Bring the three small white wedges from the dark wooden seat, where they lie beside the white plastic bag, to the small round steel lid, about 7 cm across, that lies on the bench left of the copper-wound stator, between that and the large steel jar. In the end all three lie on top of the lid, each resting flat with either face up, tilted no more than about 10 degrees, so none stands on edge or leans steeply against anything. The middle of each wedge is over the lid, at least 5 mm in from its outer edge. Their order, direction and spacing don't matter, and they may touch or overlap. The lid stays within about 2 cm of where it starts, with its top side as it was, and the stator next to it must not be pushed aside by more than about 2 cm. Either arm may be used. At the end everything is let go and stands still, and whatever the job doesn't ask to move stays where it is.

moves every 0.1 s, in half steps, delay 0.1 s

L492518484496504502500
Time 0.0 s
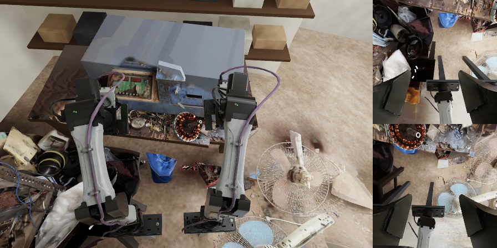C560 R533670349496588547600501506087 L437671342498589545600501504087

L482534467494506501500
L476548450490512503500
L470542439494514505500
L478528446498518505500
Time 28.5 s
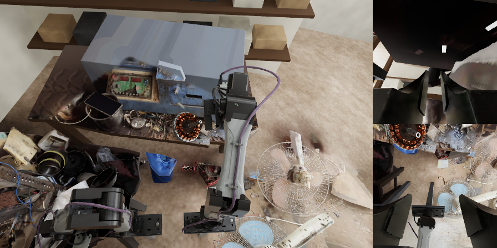C560 R533671349496588547600501506087 L408751288505598520400506496022

L472528502514490511500
L480524501511492508500
L484512499508494507500
L486508498505494506500
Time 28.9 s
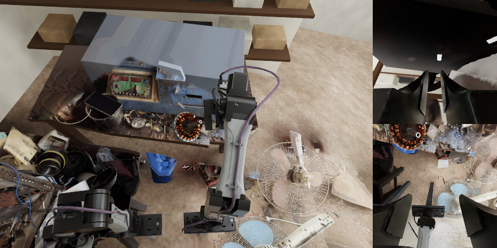C560 R533671349496588547600501506087 L406757289503596527400505491022

L489508496505496506500
L494512496504496503500
L496512497
L494512496
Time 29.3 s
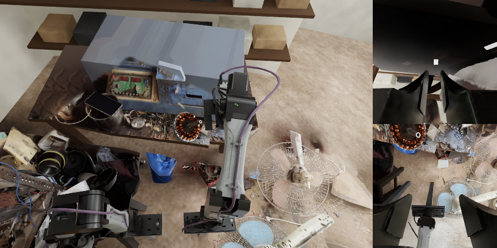C560 R533671349496588547600501506087 L404760289501596528401504490022

L494508496
L498502496
L498498496
L498494496
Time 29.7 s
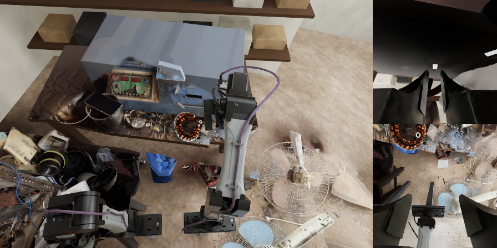C560 R533671349496588547600501506087 L404762289501596528401503490022

L498494496
L498494496
L499494498
L500494500
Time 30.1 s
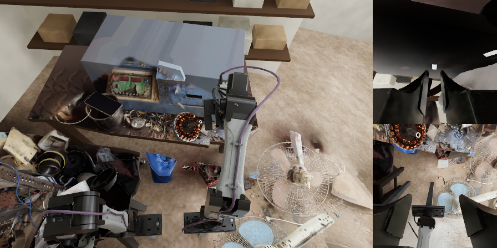C560 R533671349496588547600501506087 L404762288500596529401503489022

L500496500
L500496500
L500496500
hold
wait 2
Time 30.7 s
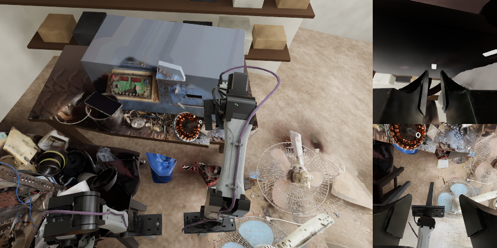C560 R533671349496588547600501506087 L404761288499596529401503489022

hold
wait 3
L503504496
L502510495501500502500
L502512495
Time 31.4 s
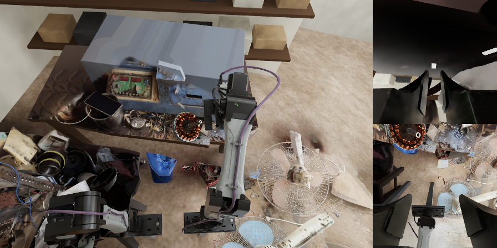C560 R533671349496588547600501506087 L404761288499596529401502489022

L503516496
L497516499500502504500
L496518500
L496518500
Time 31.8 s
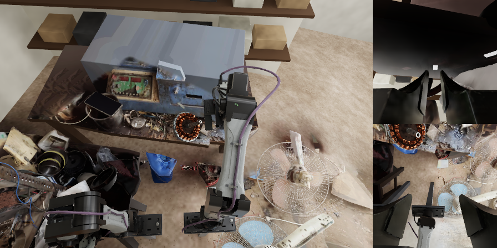C560 R533671349496588547600501506087 L404762288498596529401502489022

L496518500500500504500
L497518499
L497516499
L497514499
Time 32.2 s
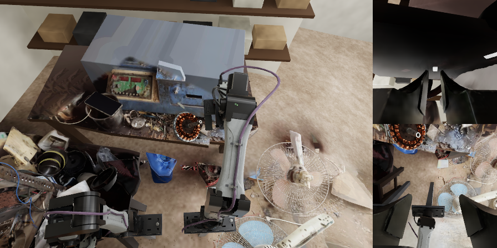C560 R533671349496588547600501506087 L404762288497596529401500489022

L497512499
L497512499
L499510498
L499506498
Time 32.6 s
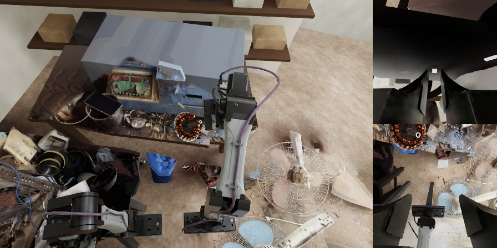C560 R533671349496588547600501506087 L404763288497596529401500489022

hold
hold
hold
hold
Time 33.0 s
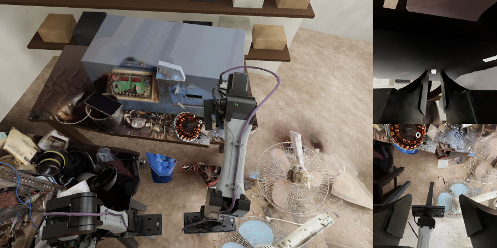C560 R533671349496588547600501506087 L404764288496595530401499489022

L502504499
hold
hold
L504502498
L504502498
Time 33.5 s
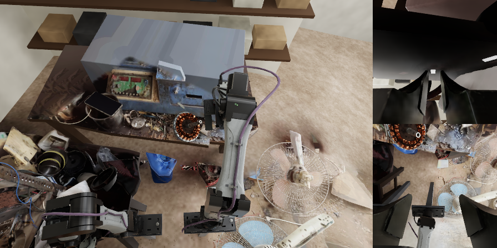C560 R533671349496588547600501506087 L403764288495595530401499489022

L504502498
L504502498499500498494
L504502498499500498494
L504502498498500496489
L504502498498500496491
